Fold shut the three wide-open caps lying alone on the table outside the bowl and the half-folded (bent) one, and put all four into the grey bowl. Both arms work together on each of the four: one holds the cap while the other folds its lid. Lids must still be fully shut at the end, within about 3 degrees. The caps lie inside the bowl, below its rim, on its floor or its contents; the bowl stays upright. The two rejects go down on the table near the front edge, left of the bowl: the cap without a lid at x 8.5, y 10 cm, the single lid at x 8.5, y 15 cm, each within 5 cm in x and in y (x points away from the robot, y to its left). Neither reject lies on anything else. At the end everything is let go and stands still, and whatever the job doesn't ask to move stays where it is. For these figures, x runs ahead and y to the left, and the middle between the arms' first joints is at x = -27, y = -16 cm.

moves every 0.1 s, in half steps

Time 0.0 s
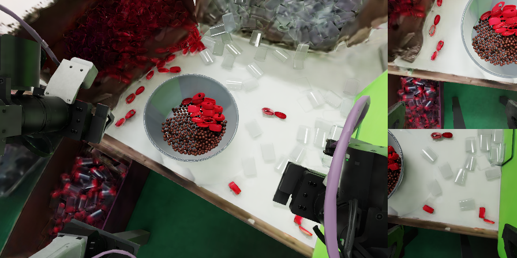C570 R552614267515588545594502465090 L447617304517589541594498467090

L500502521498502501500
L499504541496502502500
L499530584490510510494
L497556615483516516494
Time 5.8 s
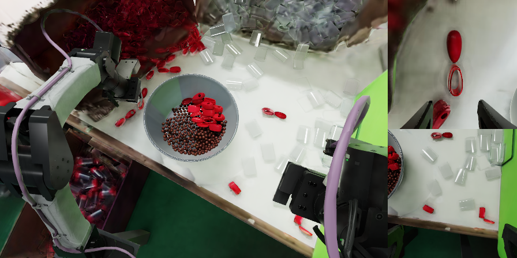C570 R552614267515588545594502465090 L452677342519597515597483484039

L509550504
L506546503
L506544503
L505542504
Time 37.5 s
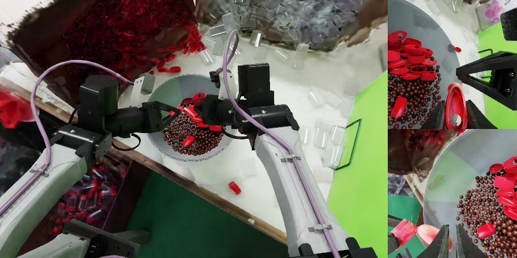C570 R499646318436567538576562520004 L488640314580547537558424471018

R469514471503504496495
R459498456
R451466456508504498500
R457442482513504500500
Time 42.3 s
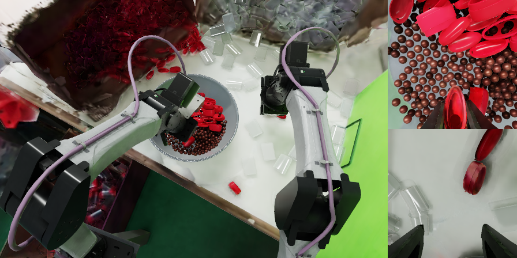C570 R552672337496595530491530405052 L491676317516597519584497445018

R544556490481546490500 L488516504500502509500
R531530481486528491500 L489510501502502508515
R526520484489518492500 L489508501500502509515
R524520485489512492500 L489510501499502507510
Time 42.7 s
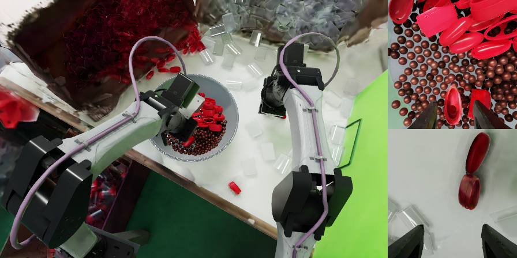C570 R553675337500596527480526406052 L491676317516597520583498445032

R522518486489510492500 L489508501499502507500
R523520488491508491500 L491508500499502507500
R520524487491508491500 L495506498
R518528486490506494500 L495502498
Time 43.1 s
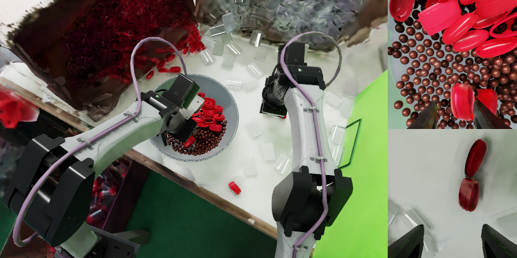C570 R555675336503597526478526406052 L490678317513597520583500444032

R512524489491504496500
R507518492495502498500
R504502498
R499490503
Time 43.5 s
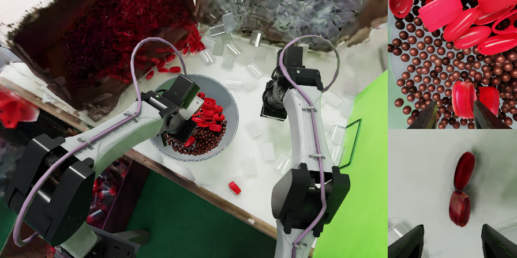C570 R556679335505598522477522405052 L489678317512597519583500444032

R497490504 L504498503
R497490504 L504498503
R497490504 L504498503
R497492504 L502498504
R497492504 L502498504
R499492503 L504498503
R498492501 L504498503
R498490501
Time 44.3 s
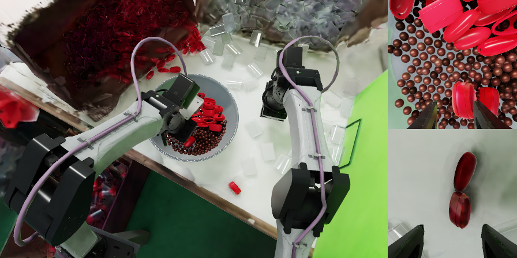C570 R556679335505598521477522405052 L489678317513597519583500444032

R498488501
R497484504
R499486503
R499492503
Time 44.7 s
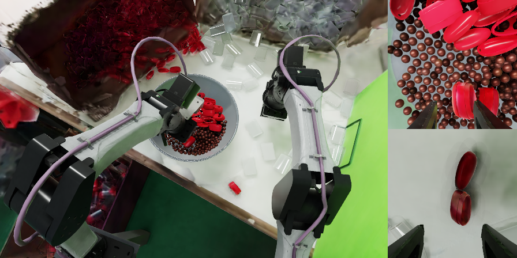C570 R556678335505597523477523405052 L489678317513597519583500444032

hold
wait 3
R500506500 L499486498
R504510498498502501500 L498474496
R504520500 L494446494
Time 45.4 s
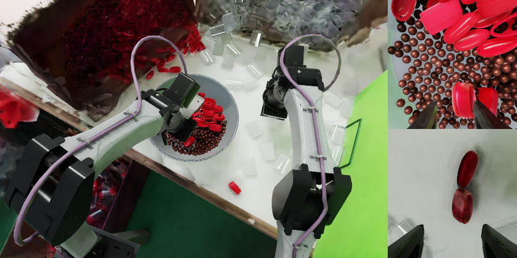C570 R556677335505597523477524406052 L489677317512597519583500444032

R507528501 L493422490
R507536501 L491412487
R507542501 L490412485
R505546502 L489438483
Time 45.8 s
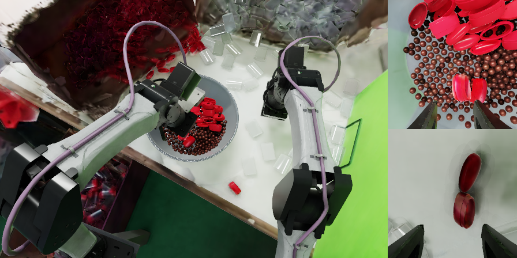C570 R557678336505597524477525406052 L490666318513597520583500444032

R504548503 L489464483
R504556503 L489482483
R503562501494502501500 L492484489
R504564498491502500500 L494482492
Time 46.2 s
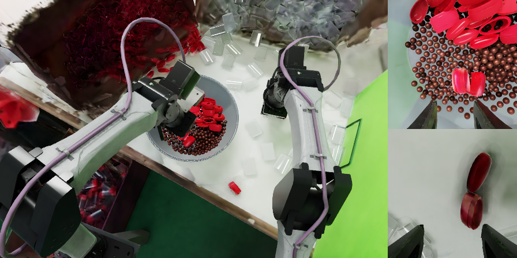C570 R557679338505596527477527407052 L489665316512598518583500444032

R503568494489502501500 L496482493
R502564492489502501500 L497482495
R502554492491502500500 L498488496
R502550492491502500500 L499496498
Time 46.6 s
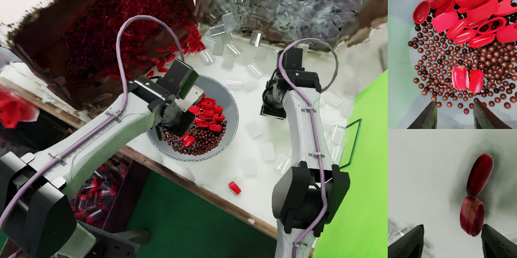C570 R557681338505596526477527407052 L488662316513597520583500444032

R502550492491502500500 L499504498
R502548492491502500500 L499506498
R502542492491500500500 L499506498
R502530492494500501500 L499506498
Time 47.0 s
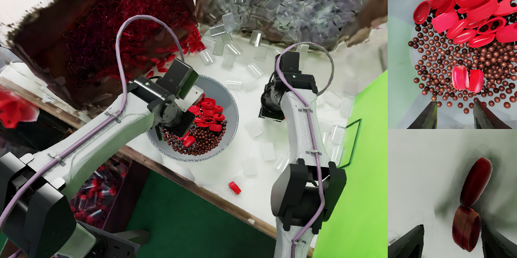C570 R557686337505597523476524406052 L488662316513597520583500444032

R503512496 L499506498
R503504496 L499506498
R503504496 L499504498
R503504496 L499504498
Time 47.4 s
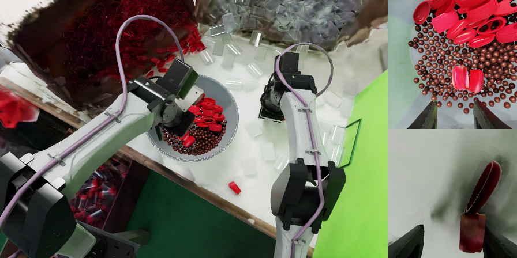C570 R557686337505597523476523406052 L488662316513597520583500444032

R503504496 L499506498
R503504496 L499504498
R503504496 L499504498
R503504496
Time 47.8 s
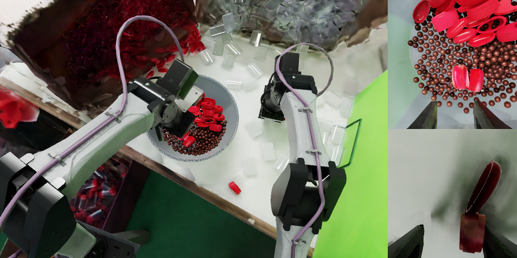C570 R557686337504597523476524406052 L488662316513597520583500444032

R501504497
R501504497
R501504497
R501492493498488496500
R501478488496476493500
R499468485494442485496
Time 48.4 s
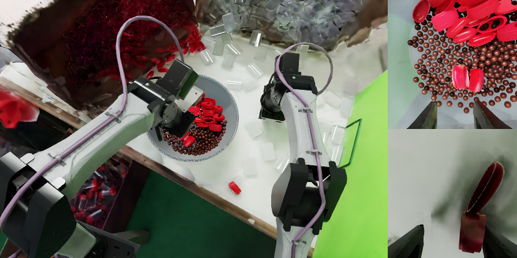C570 R557686337504597524482524405052 L488662316513597520583500444032

R500456482493414479500
R500448479491390475494
R500438479492376472500
R499430485494368472494
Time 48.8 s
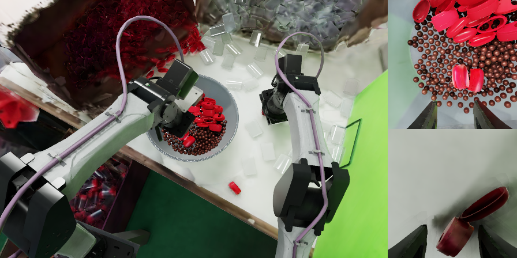C570 R559687333503598518531516406045 L488662315513597520583500444032

R495420491497364472500
R494412497502360474494
R496410500503360476500
R498414496502360474495
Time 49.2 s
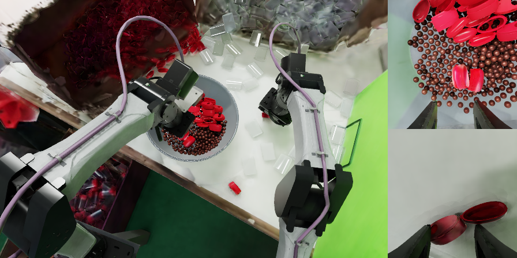C570 R560684330503599514582505443039 L488662315513597520583500444032

R501410497503360476500
R503416496502358474494
R506418494502358474500
R511428494500360475494
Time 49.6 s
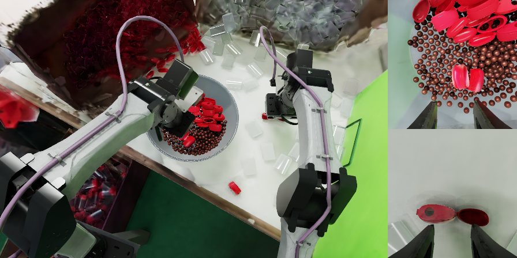C570 R562680329504599512600496505032 L488662315513597520583500444032

R514434492500360475500
R517440498503362476495
R517456498500364475500
R514464501503392480500
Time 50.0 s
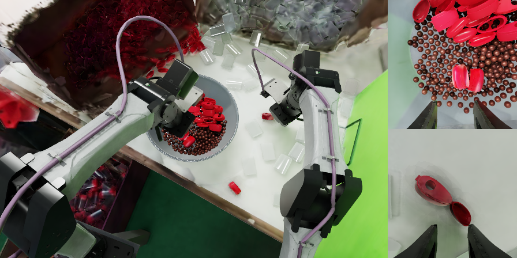C570 R566680327505599510577490563027 L488662315513597520583500444032

R510466506506418486500
R505460509509448491500
R499450516512468493500
R496442518515482494500
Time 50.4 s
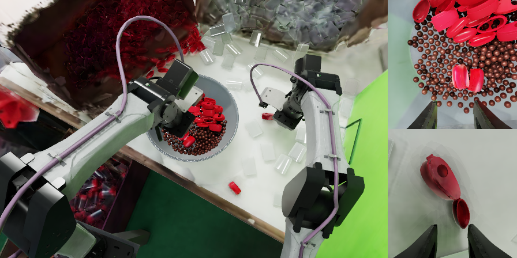C570 R568682326505599509558489581027 L488662315513597520583500444032

R493440517514490497500
R492440515514492497500
R492438515512494498500
R492444515512496498500
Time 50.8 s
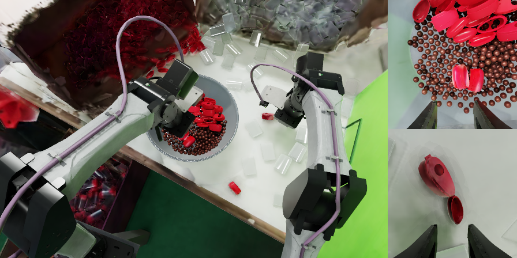C570 R568679327506599513556486582027 L488662316513597520583500444032

R494460510509498500500
R495482503
hold
R496508497
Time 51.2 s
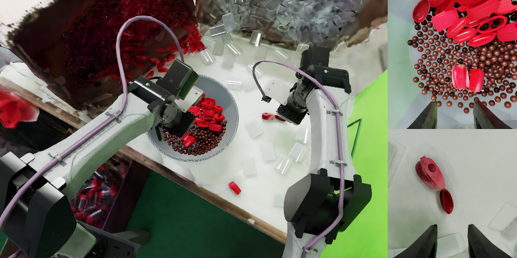C570 R569674328507598517555482581027 L488662316513597520583500444032

R496510497
R497510499
R497510499
R497510499
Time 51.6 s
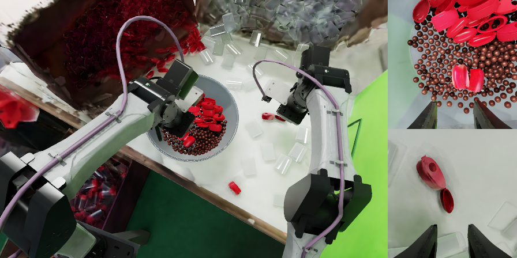C570 R568673328507598516555482581027 L488662316513597520583500444032

R497512499
R497512499
R497512499
R499512498
R494512494509498495500
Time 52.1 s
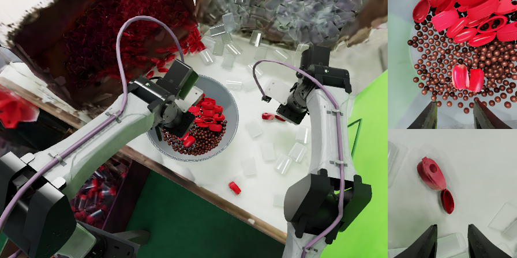C570 R568674328506598516555483582027 L488662316513597520583500444032

R492510489517496489500
R483496482541490478500
R483452507572486464500
R490428532584486462500
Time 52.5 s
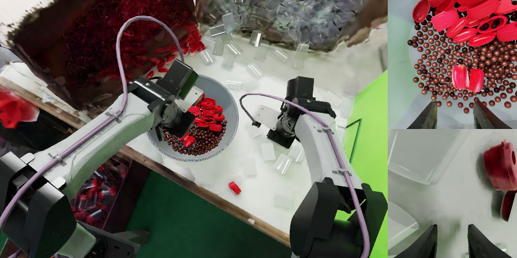C570 R563683314510598520550478584027 L488662316513597520583500444032

R502420560583488465500
R514430574565494472500
R519448558544498481500
R516454543529500487500
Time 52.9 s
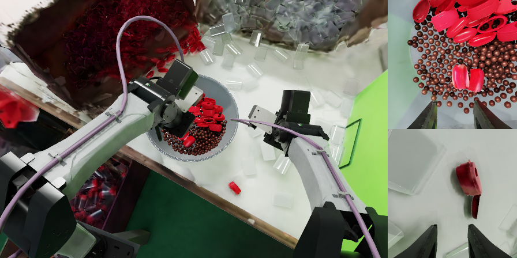C570 R562679319517588544543454577027 L488662316513597520583500444032

R512460527519502490500
R511464517513502491500
R509468513511502492500
R506470511511502494500
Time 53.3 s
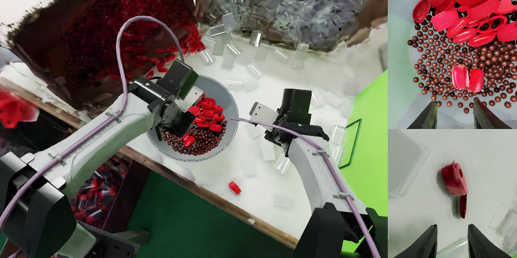C570 R563676322519586548542449575027 L488662316513597520583500444032

R504476507509502495500
R502488504
hold
R499506498
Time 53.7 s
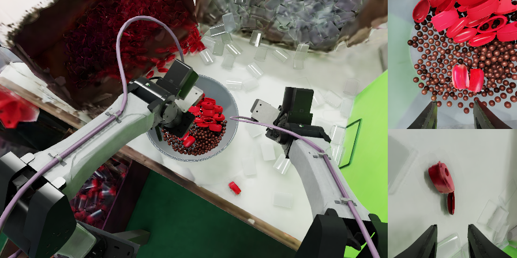C570 R564673323521583551541445573027 L488662316513597520583500444032

R498506496
R498506496
R499506498
R499504498
hold
R499504498
R499504498
R499504498
R502510504497498499500
R504516507
R507524512496498497500
R509532518497498495500
R510536524
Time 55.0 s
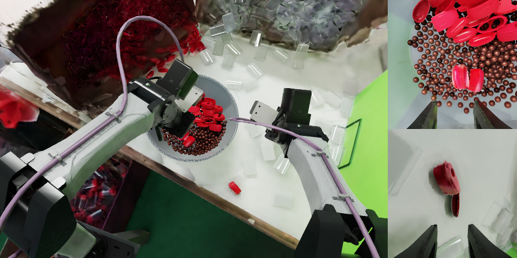C570 R564677323522585549540447574027 L488663316513597520583500444032

R512532527
R512524532
R512520532
R514520531
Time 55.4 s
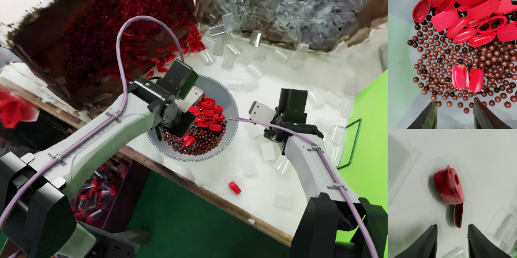C570 R564681325522585549540447575027 L488663316513597520583500444032

R515522528
R516522526
R513522525
R512518523
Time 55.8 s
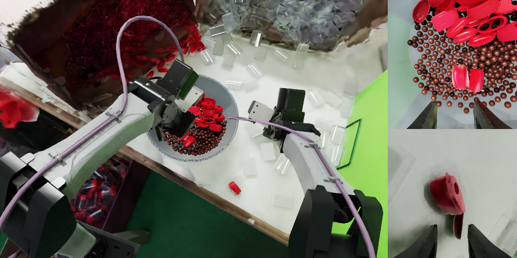C570 R564684327522584549539447575027 L488663316513597520583500444032

R511516521
R510510519
R510508515
R510506515
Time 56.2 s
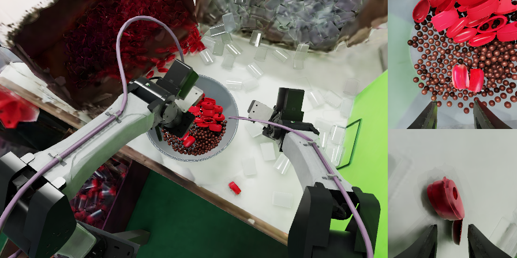C570 R564684328522584549539446575027 L488663316513597520583500444032

R509506513
R509508513
R508508511
R509506509
R506504503
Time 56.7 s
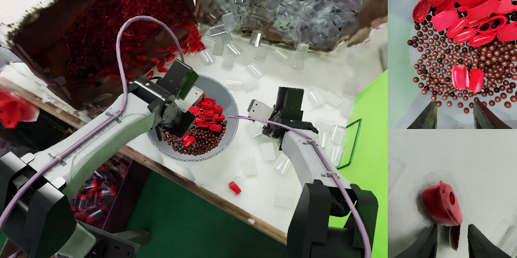C570 R565685329522584550538446575027 L488663316513597520583500444032

R506500503
R504500503
hold
hold
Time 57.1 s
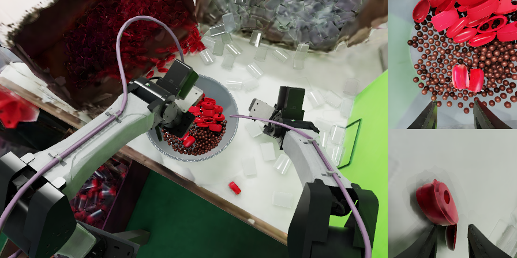C570 R565685330522584550539445574027 L488663316513597520583500444032

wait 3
R501500497498500501494
R501500497498500501494
R499500498498500501489
R499502498498500501489
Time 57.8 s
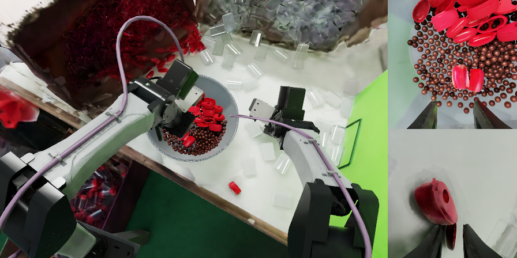C570 R566685330523584550539445574016 L488663316513597520583500444032

R499502498498500501490
R498502496498500501493
R498502496498500501494
R498502496498500501495
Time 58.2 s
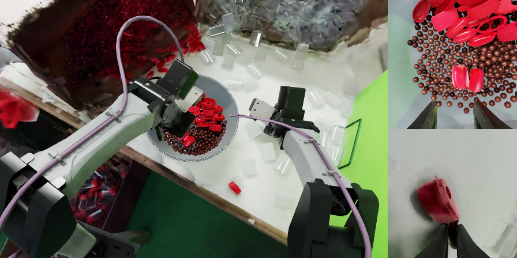C570 R566685330522584550539445574007 L488663316513597520583500444032

R498502496498500501495
R499502498500500500495
R497490495499502503504 L502478495500496491500
R495478491498502505500 L502454490499494480500
R489454488500506521500 L509402475498486449509
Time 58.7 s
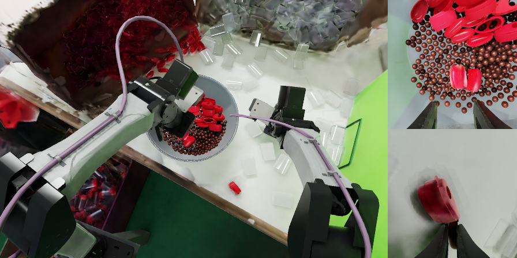C570 R566685329522585549539447575007 L489661315516597519584497445034

R481430485500510534500 L518352461497480418509
R468400483500516552500 L537320460497474395512
R458374484502522563500 L564316466497474384507
R435346480496530582500 L585366482494484404506
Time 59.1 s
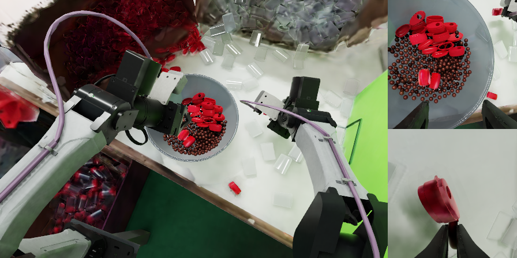C570 R564675328507589545556459572007 L492638310554581525581460457048

R414338466488536597500 L587412497491490423500
R390342450472542610500 L566446508494494451500
R370350431460544616500 L543464509499498469500
R350368419446544619500 L527474504501500481500
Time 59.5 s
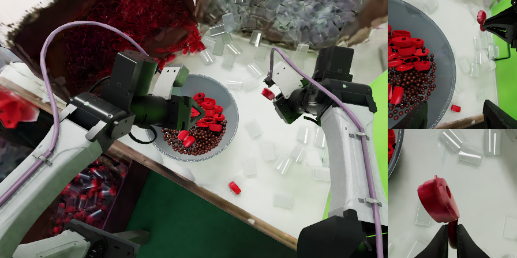C570 R552650326475587542581495559007 L499631310569568526572441463049

R339396411432544620500 L517480502502502487500
R327434404420544617500 L512484501504504491500
R321460405412542615500 L510486502502504492500
R319486410410538604500 L509488500503504494500
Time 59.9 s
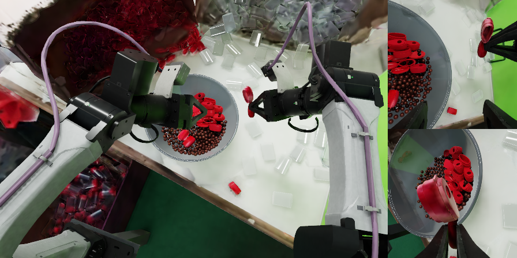C570 R531642315439576524579553531007 L500630311571566526570439463049

R330490418416534594500 L507490501503504494500
R374478442446526569500 L504492500
R411468468473518548500 L502496499
R451456492495512530500
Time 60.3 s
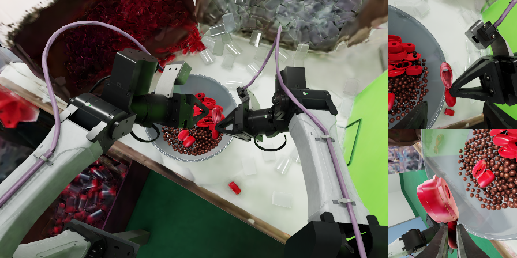C570 R512647305421561510561579497007 L501629311573564525568437462049

R470454500506506520500
R482458500508502514500
R484462495508500511500
R485464492507498510500
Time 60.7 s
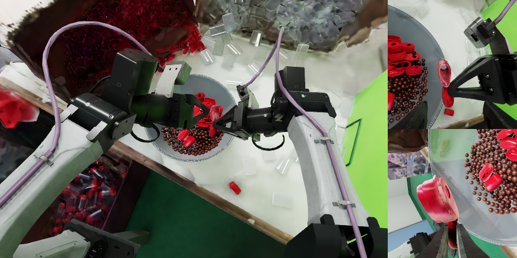C570 R511646306419558512557582495007 L501629311573564525568437462049

R486466491506498508500
R488468490506498508500
R490480494505498504500
R493494495
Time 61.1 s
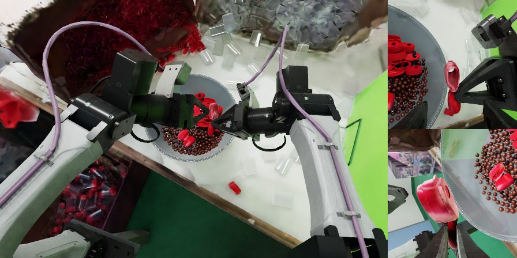C570 R510641305417554514555584498007 L501630311573564525568437462049

R497504499
R500506500
R503506501
R501504502
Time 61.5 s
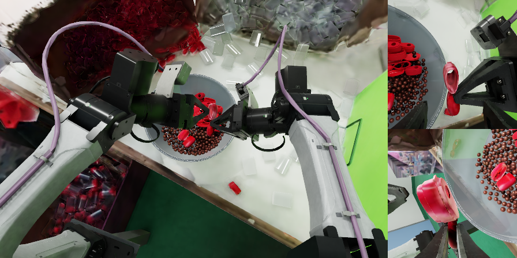C570 R509641305417554513555584499007 L501629311573564525568437462049

R503504501
R503504501
R501504502
R501504502
R501504502
R501504502
R501504502 L504502503499494507500
R501504502 L506506503498490513500
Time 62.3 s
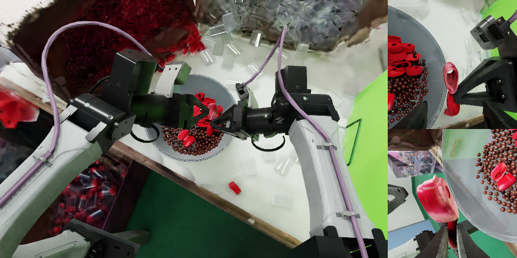C570 R509641305417554513554584499007 L501629310572564526569438462049

R501504502 L513512507493482522500
R501504502 L518514513492476527500
R501504502 L523524522493476524500
R501504502 L521540527492478520500
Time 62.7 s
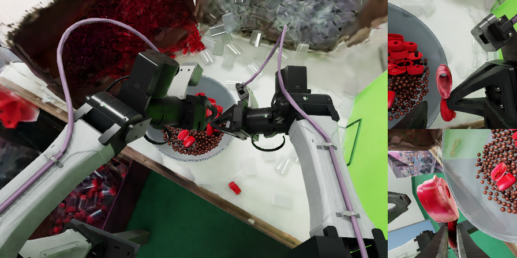C570 R509641305417554513554584499007 L506631310564571529576445466049

L514546526491482514495
L515540528495486507495
L517528527499490503490
L520522525501492502492
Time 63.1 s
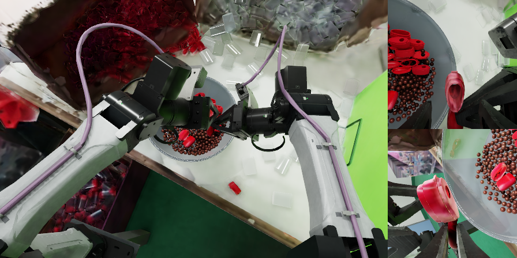C570 R509642305417554513554584498007 L508636312560574530580447470040

L518522522501494502492
L517524518
L511518517
L508516514
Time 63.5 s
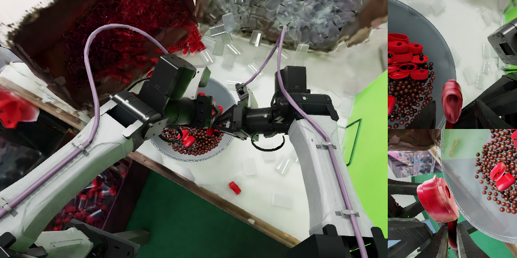C570 R509642305417554513555584498007 L509637313560574531580448470034

L506516511496496502500
L506516511496496502500
L505516509496496502500
L505514509496496502500
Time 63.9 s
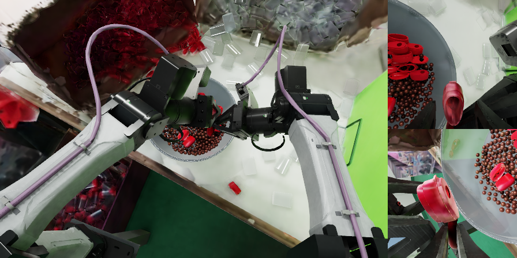C570 R510642305417555513555584498007 L510638314560574531580448471034

L505512509
L503506505
L502498504
L503494501
